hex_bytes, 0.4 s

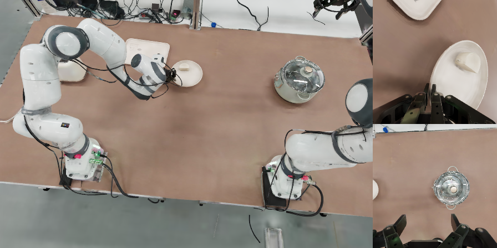R 571 591 724, 1 100 5, 100 0 -9, 85. L -57 1068 750, 46 84 29, 73 -54 41, 5. Camera 1119, 2 92 39, 100 -2 0

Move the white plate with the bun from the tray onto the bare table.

8008008008008008000007D47A38B4800800800FF7
